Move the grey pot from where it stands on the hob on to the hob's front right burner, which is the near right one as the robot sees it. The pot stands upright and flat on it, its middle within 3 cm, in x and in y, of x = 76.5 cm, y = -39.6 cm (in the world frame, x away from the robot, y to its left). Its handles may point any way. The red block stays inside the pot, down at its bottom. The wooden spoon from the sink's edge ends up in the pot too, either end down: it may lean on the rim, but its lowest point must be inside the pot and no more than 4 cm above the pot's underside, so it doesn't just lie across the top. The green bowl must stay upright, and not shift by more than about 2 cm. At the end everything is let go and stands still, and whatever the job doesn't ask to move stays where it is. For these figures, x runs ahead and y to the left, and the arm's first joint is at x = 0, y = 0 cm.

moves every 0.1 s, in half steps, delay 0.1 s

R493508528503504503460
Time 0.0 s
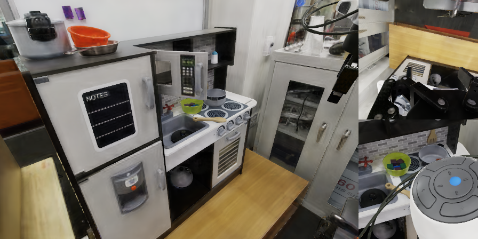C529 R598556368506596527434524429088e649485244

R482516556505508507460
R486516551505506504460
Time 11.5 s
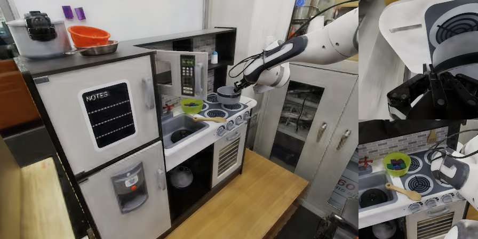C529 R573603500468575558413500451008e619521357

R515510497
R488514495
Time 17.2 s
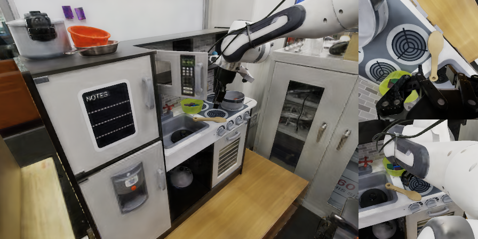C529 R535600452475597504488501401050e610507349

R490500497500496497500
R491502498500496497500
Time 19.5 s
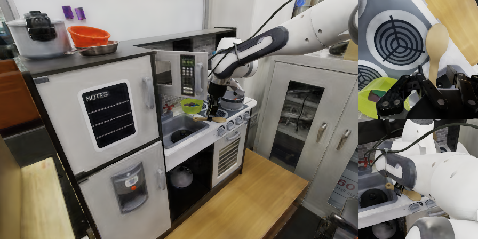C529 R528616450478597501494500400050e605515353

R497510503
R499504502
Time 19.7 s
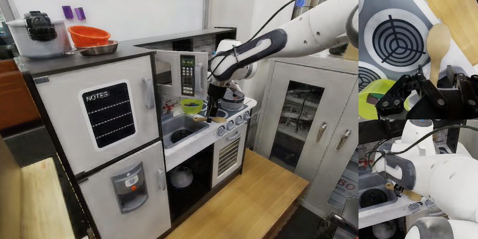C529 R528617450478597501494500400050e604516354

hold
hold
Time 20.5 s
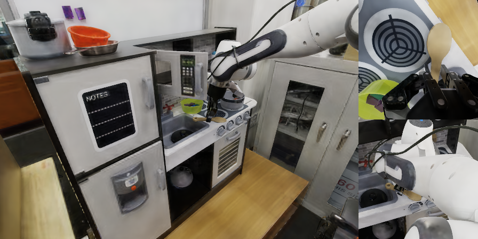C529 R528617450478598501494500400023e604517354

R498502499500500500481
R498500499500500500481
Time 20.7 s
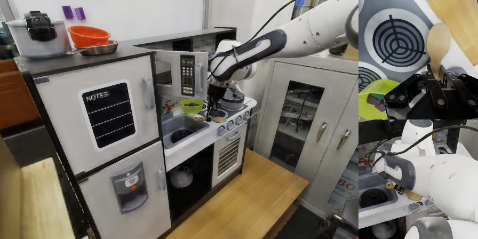C529 R528617450478598501494500400019e604517354

R498500499500500500481
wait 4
R502472501
R503442503
R516414516
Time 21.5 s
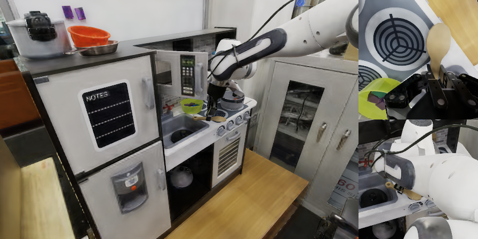C529 R528614450478598502493500400019e604515353

R525408529
R529440537503506513490
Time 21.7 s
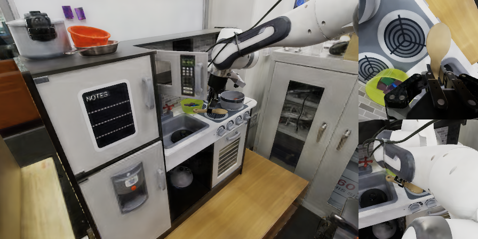C529 R530605452478598502493501400019e605512352

R525466536504514524490
R532482540507518529490
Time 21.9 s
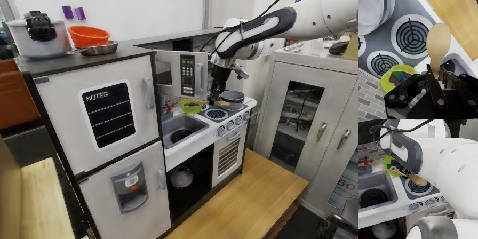C529 R532599457473596504489501401019e607511352

R538478548508518528490
R522480529506510515490
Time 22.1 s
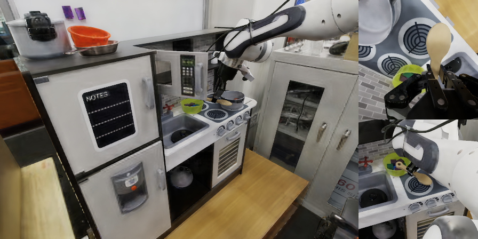C529 R536597462463593509481502402019e612510352

R520486529504508514490
R521482544505512519490
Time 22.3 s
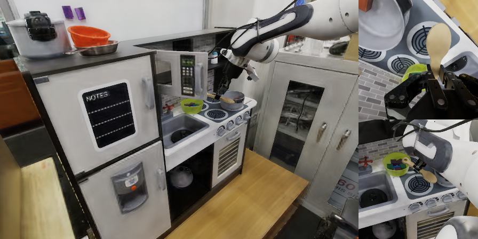C529 R539595465459590512478503403019e616510352

R534484547505512519490
R538486542505510519490
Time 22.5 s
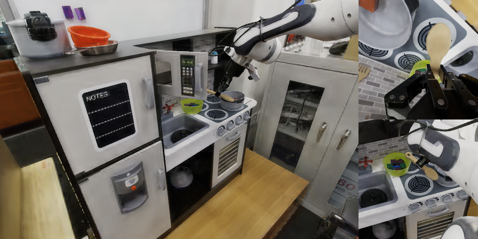C529 R542594470454587516472503404019e618511352

R524478546506514521490
R525482542506512518490
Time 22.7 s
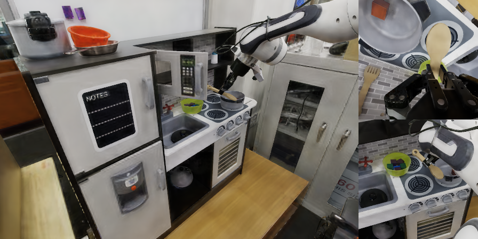C529 R545593473450585518469502405019e621512353

R529488537506508515490
R517484535506508515490
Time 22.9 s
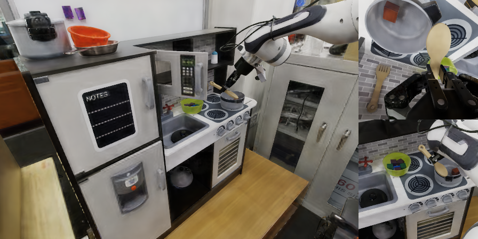C529 R549591478445580524463502407019e624513354

R519482534504508514490
R517488527503506513490
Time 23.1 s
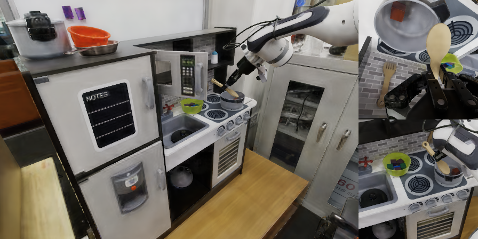C529 R551590482442577527460502409019e625515354

R510492516502504507490
R505492512503502505490
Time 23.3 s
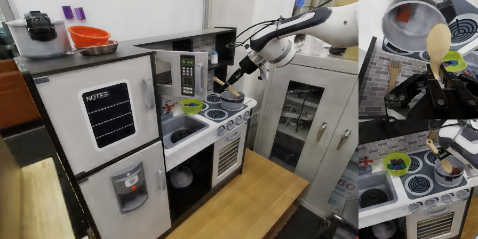C529 R553589484440575529457501410019e627516355

R506490515503504505490
R510492516502504507490
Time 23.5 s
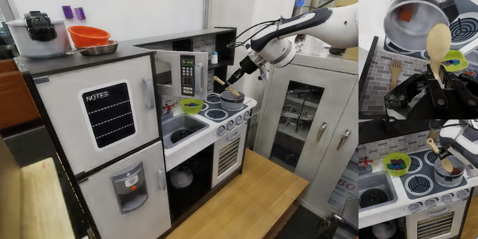C529 R554588485439573530456501410019e627517355

R510494513502502507490
R507490514502502507490
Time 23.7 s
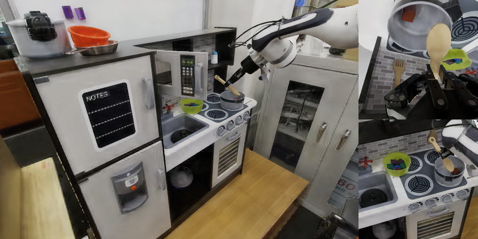C529 R555588487438572532455500411019e628517355

R507490514503502505490
R505492512502502504490
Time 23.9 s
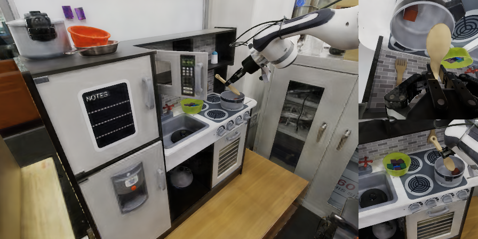C529 R556588488437571533454500411019e629518356

R502496507
R502494504
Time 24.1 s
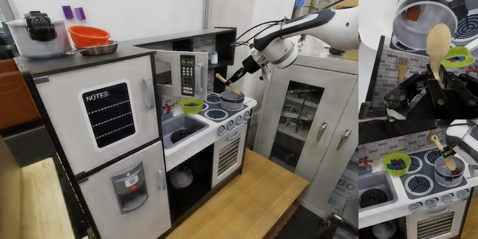C529 R556588488437570533453500412019e629518356

R500494503
R500496503
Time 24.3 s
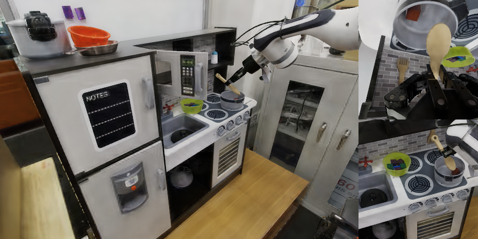C529 R556587489437570533453500412019e629518356

R500496503
R499496502
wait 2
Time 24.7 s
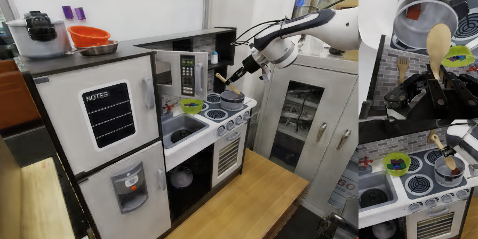C529 R556587489437570533453500412019e629519356

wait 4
R500524503
R499546504
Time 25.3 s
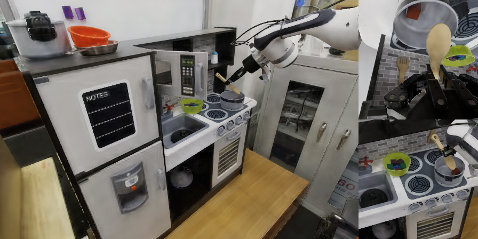C529 R556587489436570533453500412019e629519356

R499538504
R498528506
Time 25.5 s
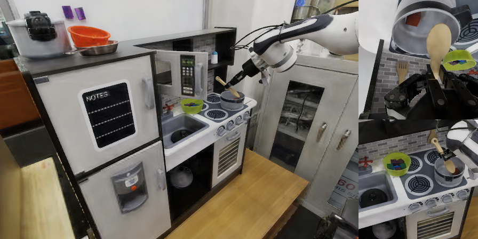C529 R556593489436570533453499411019e629521357

R499522504
R500534503
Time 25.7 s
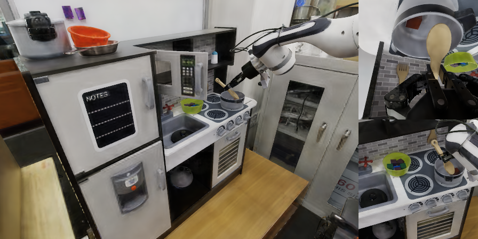C529 R556595489436569533453499411019e629523358

R499526504
R497514503
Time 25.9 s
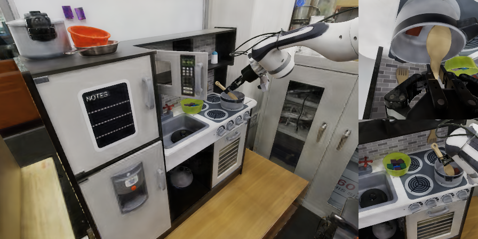C529 R556599489436570533453499411019e629525358

R499512502
R500518503
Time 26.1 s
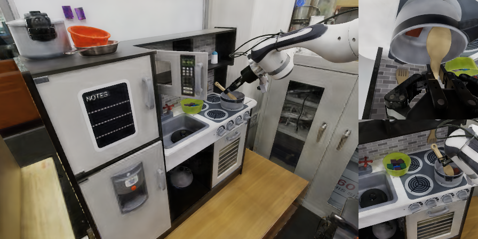C529 R556600490436569533454499411019e628526359

R502518504
R499512504
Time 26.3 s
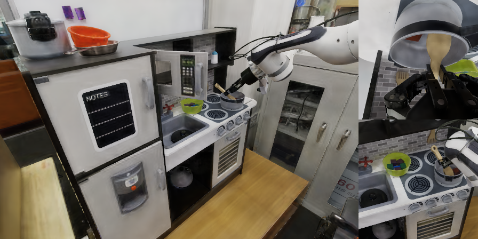C529 R556601490436570533453499411019e628526359

R500514503
R500512503
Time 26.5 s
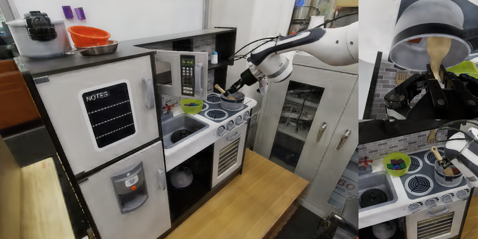C529 R556603490436569533454499411019e628528359

R500508503
hold
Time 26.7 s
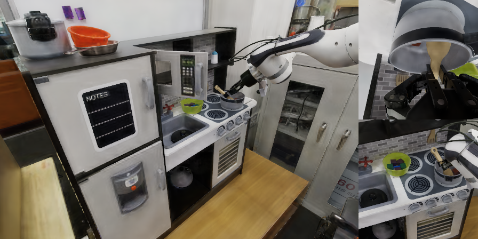C529 R556604490436569533453499411019e628528359

hold
hold
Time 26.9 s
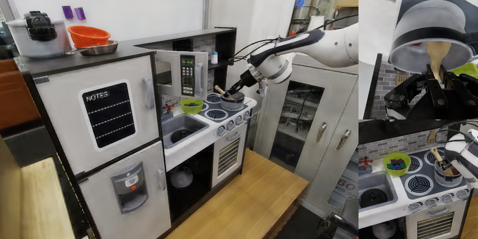C529 R556604490436569533453499411019e628528359

hold
hold
R500498500500500500521
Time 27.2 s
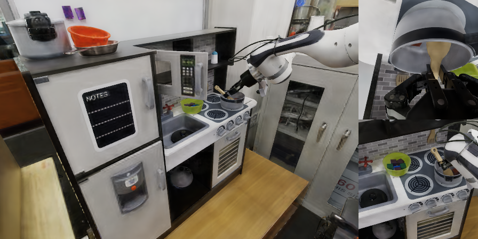C529 R556604490436570533453500412019e628528359

R500498500500500500521
R500500500500500500521
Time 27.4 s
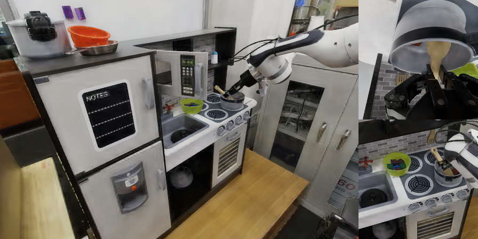C529 R556604490436570533453500412023e628528360

R498500499500500500513
hold
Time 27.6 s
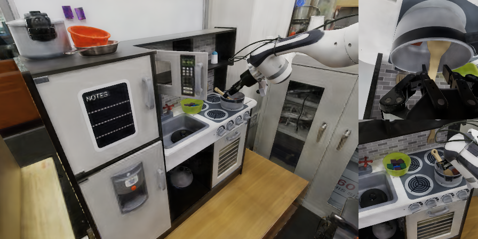C529 R556604490436570533453500412038e628528359

hold
hold
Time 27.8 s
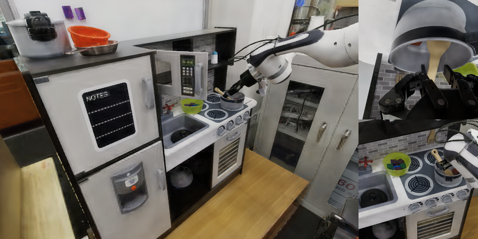C529 R556604490436570533453500412040e628528359

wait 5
R518474491
R533448483
R545420475
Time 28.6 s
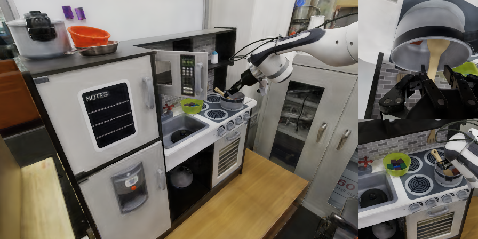C529 R558601490437570534453500412040e629525358

R543414471
R531426476
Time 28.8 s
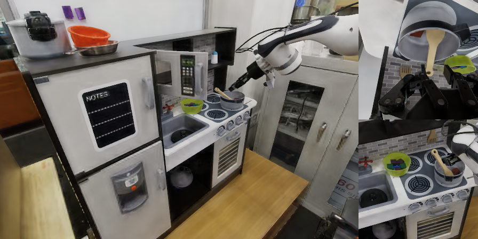C529 R563592487437570534453500412040e633518355

R523440482
R509472492
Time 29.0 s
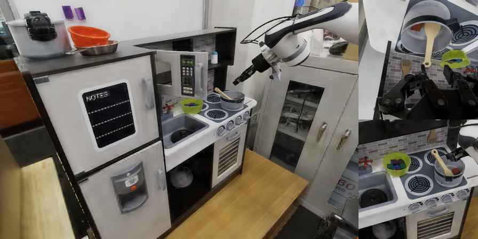C529 R566584485437570534453500412040e635513352

R501494498
R496506499
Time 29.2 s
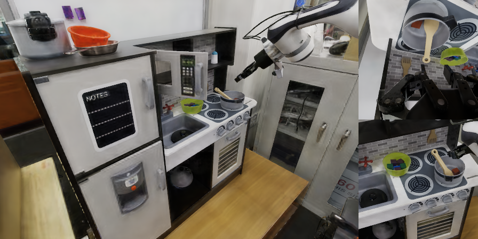C529 R567582484437570534453500412040e636511351

hold
hold
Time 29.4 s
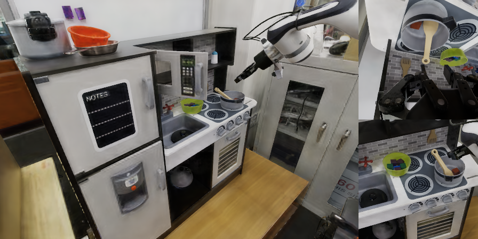C529 R567582484436570533453500412040e636511351

hold
hold
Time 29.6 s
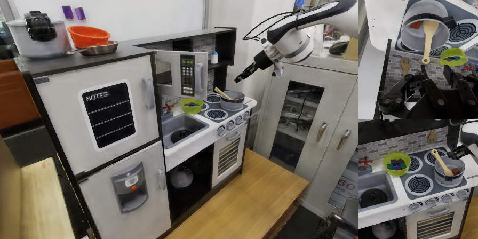C529 R567582484436570533453500412040e636511351

hold
hold
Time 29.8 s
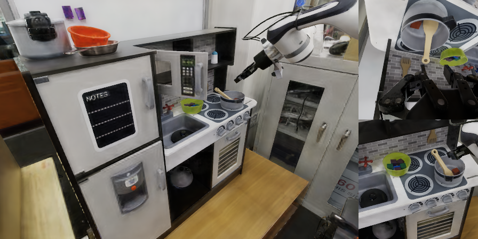C529 R567582484436570533453500412040e636511351

hold
hold
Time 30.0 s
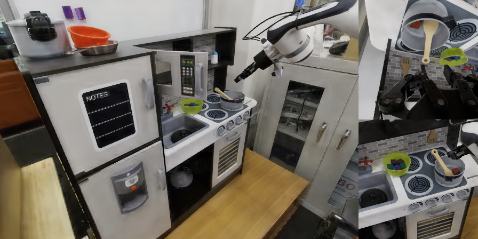C529 R567582484436570533453500412040e636511351

hold
hold
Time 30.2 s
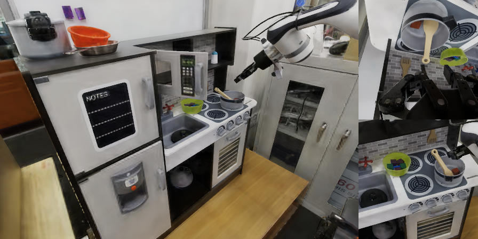C529 R567582484436570533453500412040e636511351

hold
hold
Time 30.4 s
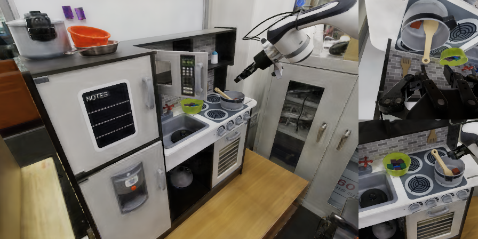C529 R567582484436569533453500412040e636511351

hold
hold
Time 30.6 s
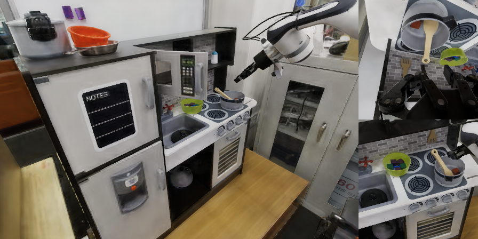C529 R567582484436569533453500412040e636511351

done
